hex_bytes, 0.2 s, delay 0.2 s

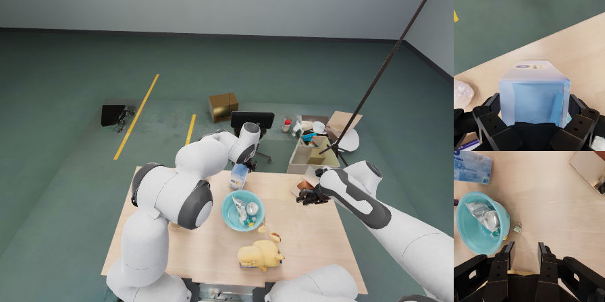R 364 839 386, -42 91 6, 90 42 -13, 32. L 98 900 604, -5 100 5, 90 7 -42, 85. Camera 1064, 2 78 63, 100 -2 0

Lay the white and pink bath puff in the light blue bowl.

800800800800800800A0C8077ED6D2800800800000
